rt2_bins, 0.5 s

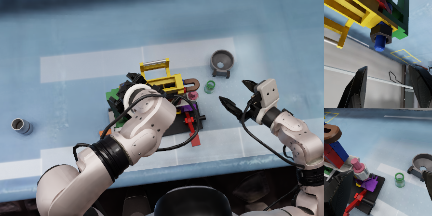R 331 -172 191, 75 54 -38, 50 -84 -22, 81. L 317 100 326, 55 41 -73, -71 68 -16, 50. Camera 86 37 952, 28 -3 -96, -10 -100 0

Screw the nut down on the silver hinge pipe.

0 127 128 127 127 128 130 8 127 118 113 155 127 110 102
